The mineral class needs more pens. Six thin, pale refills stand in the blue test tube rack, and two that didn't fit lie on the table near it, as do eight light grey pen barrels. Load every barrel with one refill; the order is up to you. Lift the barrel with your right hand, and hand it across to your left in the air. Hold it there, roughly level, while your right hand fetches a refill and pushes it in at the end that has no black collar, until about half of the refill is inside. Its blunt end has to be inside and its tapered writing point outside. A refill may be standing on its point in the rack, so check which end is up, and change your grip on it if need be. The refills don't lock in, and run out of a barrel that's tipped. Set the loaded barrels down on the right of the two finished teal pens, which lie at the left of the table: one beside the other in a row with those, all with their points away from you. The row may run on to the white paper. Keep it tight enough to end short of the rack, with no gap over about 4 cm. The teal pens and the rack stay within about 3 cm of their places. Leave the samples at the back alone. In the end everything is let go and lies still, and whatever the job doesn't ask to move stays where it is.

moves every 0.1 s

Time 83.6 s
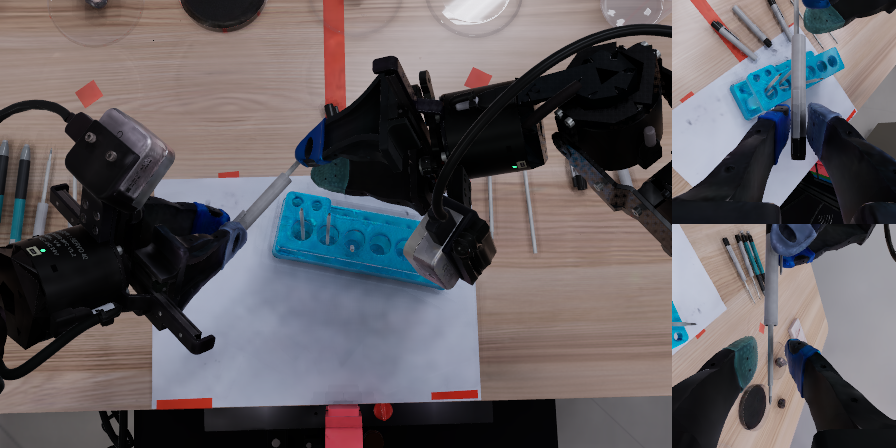C582 R493629280407537491462414533018e573594243 L484630269569565533568458440009e436604200

R517495504
R527494508498503499500 L496503500501498502491
R533493512497507499500 L492505500501496503491
R527495510498506499500 L493505499501496502491
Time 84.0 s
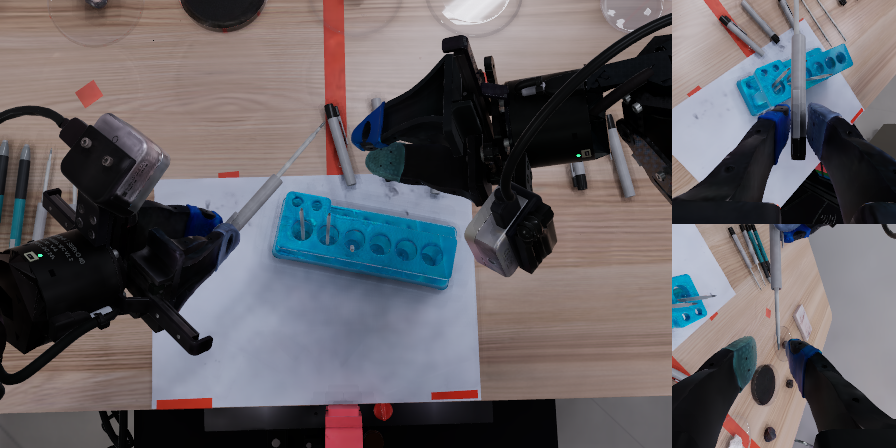C582 R503627282408538494463415538019e578591241 L483631269567566535570460442009e436604199

R518501507495509499500 L486508499502492504491
R514506505490514499500 L477513499503488506491
R516510504489517497500 L470518498502485508491
R514510504489516497500 L468519497502484508491
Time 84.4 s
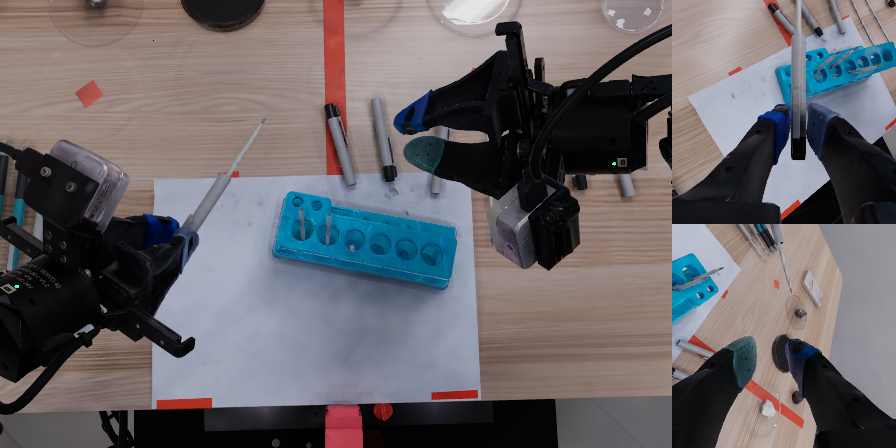C582 R510629285409540507469422554019e582590236 L474636269554570547582468452009e438602192

R508505502494509499500 L482511497502491505491
R508505502494509499500 L481512497501490505491
R512507504491514498500 L473515500503486507491
R509505502494509498500 L481512497501490505491
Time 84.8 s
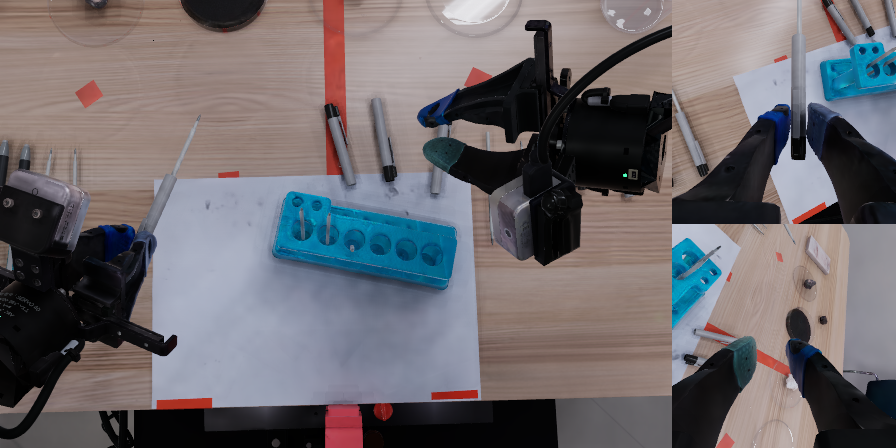C582 R515632287412545518479430568019e584590232 L464642269538572558592479467009e441600185

R508505502494509499500 L480514496501490505491
R511507505491514499500 L472517499503486508491
R509506502494509498500 L479515496500490505491
R508505501495508499500 L483517497501491504491
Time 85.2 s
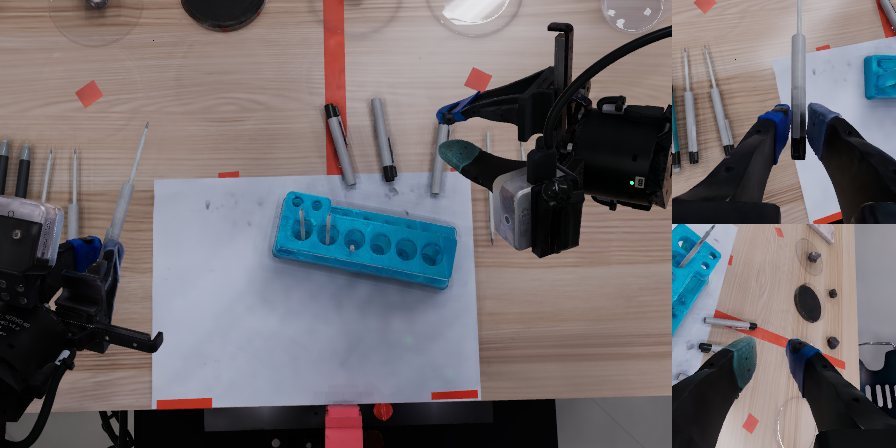C582 R518635289417548527488437577019e585590229 L456647269523572565597487480009e445600182

R510506504492512499500 L477523499503488507491
R510507502493510498500 L481523495500489505491
R508505502494509498500 L487525496500491504491
R510506503492511498500 L486530498502491505491
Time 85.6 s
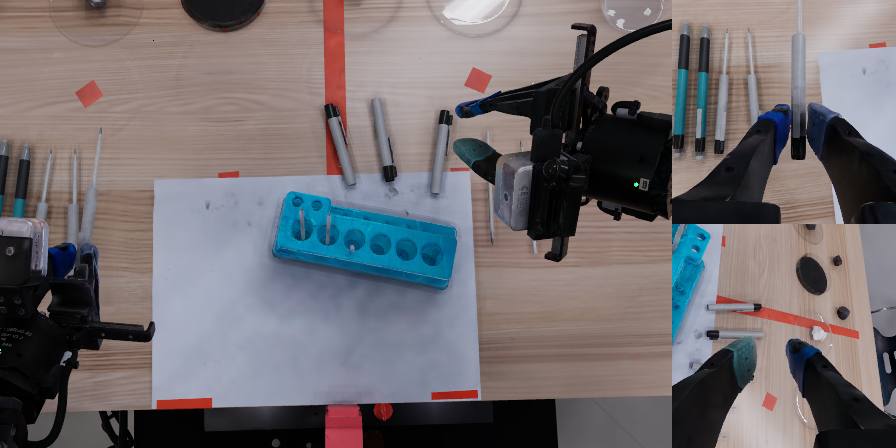C582 R522637290423554534499446584019e586590227 L448656268507572570600496495009e449601181

R509505503494510499500 L489529498500492504491
R511506503493512499500e504494499 L492523499500494503491
R513508504490515498500e505494499 L494518501502495503491
R515510505490515496500 L496512499500497502491
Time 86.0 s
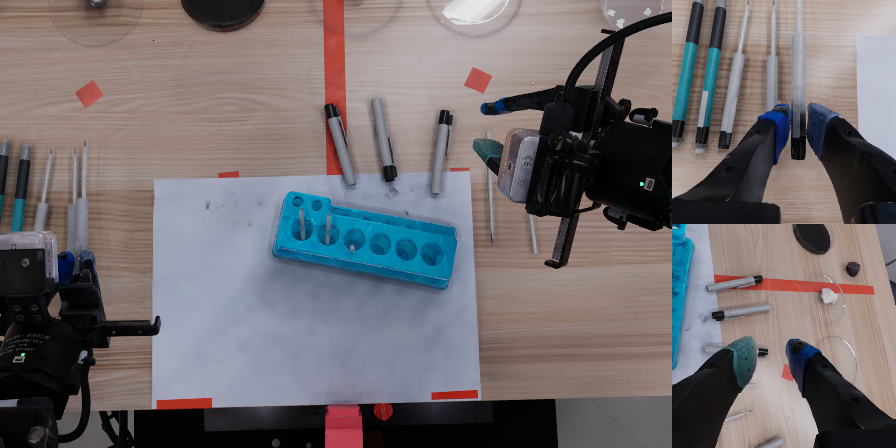C582 R527641291431560540513456589019e587589226 L445664268498571571600500503009e452604183

R513507506490515498500 L499505499
R514509505490516498500
R513509504490516498500
R512508504490516498500
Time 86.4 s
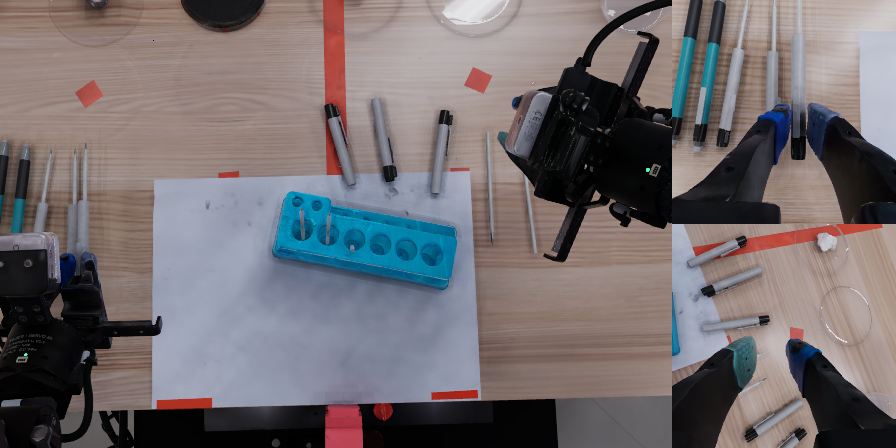C582 R534645294444570545533469589019e587590225 L445665268497571570600500504009e452604183

R512508505490516498500e499500504
R512508506490516499500e499500505
R513508506490515498500
R514508508490516497500
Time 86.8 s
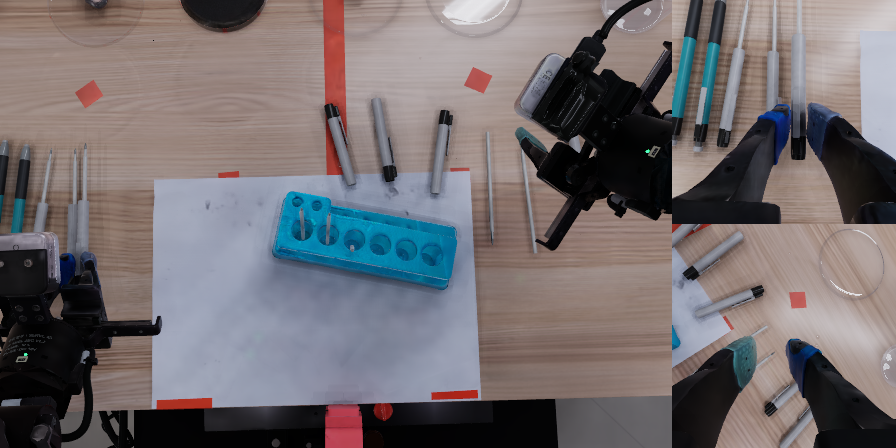C582 R540649295459580544554483582019e586590226 L445665268497571570600501504009e452604183

R514507508491517498500
R513506508491517498500
R513507507490517498500
R511507508491517498500
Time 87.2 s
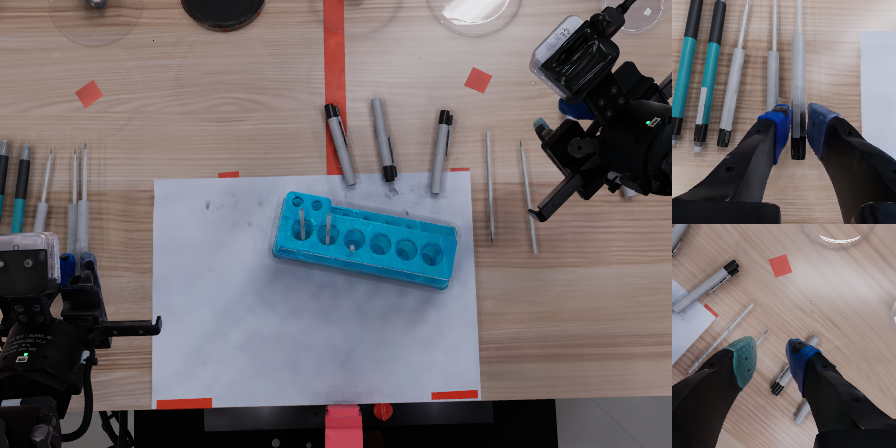C582 R545653296471587540571491570019e583593228 L445665268497571570600501504009e452604183

R511508508491517498500
R509508506490516498500
R509508506490516498500
R509508507490517498500
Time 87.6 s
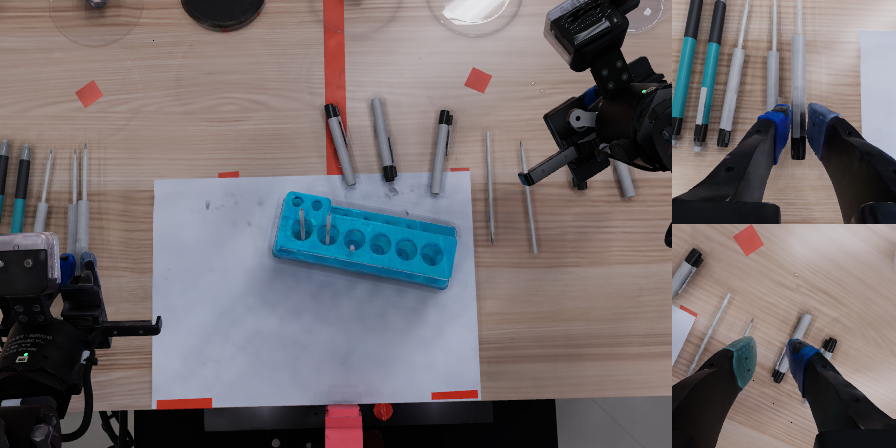C582 R550658298486594531587497550019e578596233 L445665268497571570600501504009e452604183

R509508506490517498500
R508507506491516498500
R507507506492515499500
R505505505494511499500
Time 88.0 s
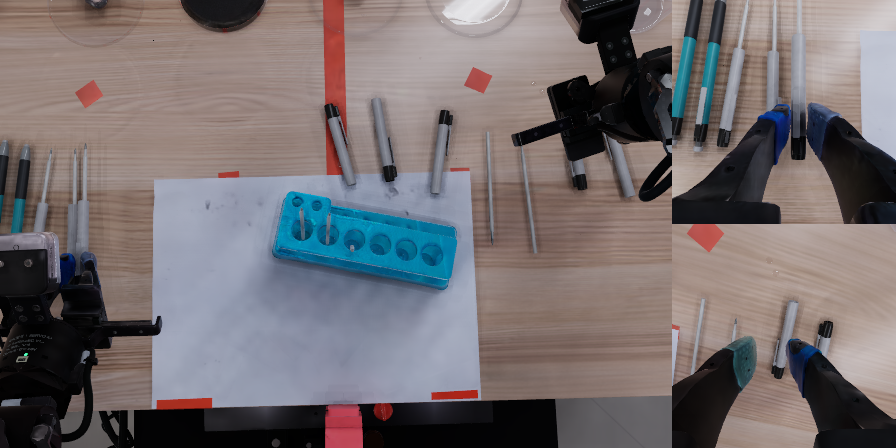C582 R553661299494598520595500531019e573597238 L445665268497571570600501504009e452604183

R505503504495509499500
R504503504496508499500
R504503504495509499500
R503502504496507499500
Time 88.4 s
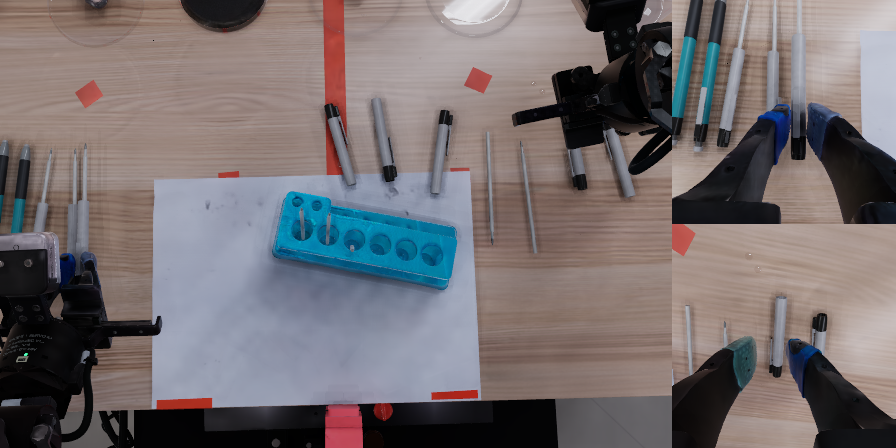C582 R555663299498599513598500520019e570597242 L445665268497571570600501504009e452604183

R503502505497506500500
R503502504497506499500
R501500503498504499500
R499499503
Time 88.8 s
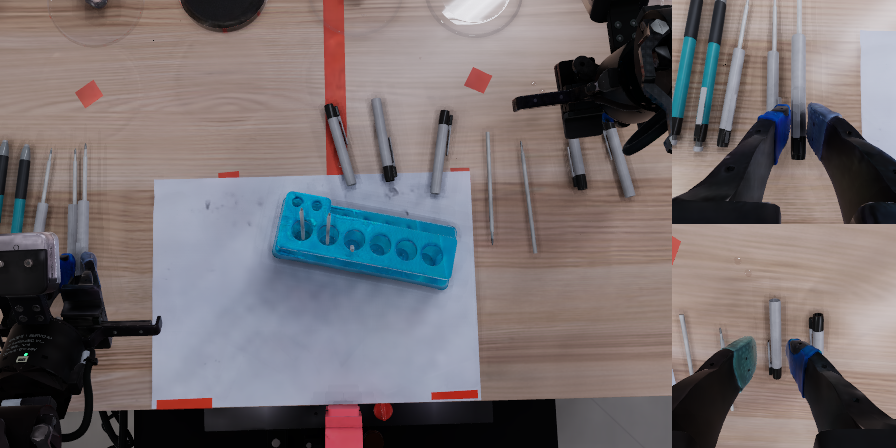C582 R556664300499600509599499513019e568597244 L445665268497571570600501504009e452604183

R500499502
R499499502
R499498502
R499498502
R500499502
hold
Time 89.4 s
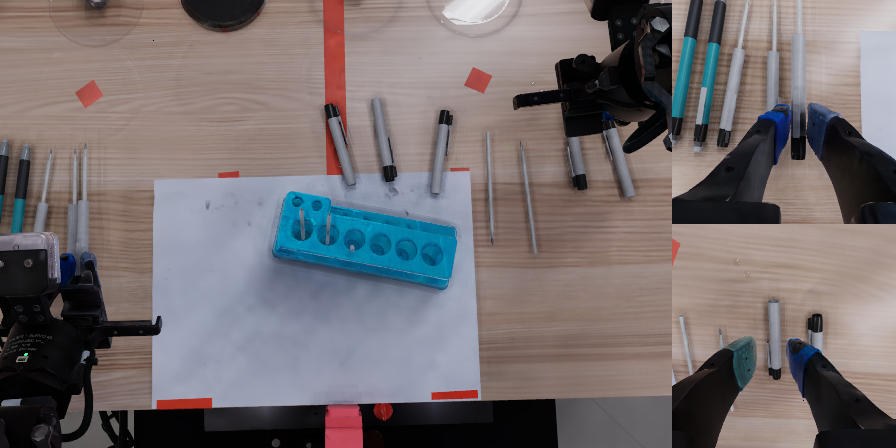C582 R556664300499600510599499513019e568597244 L445665268497571570600501504009e452604183

hold
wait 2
R500509500 L502507500
R500518500500499500500 L504514500
R500523498 L504518499
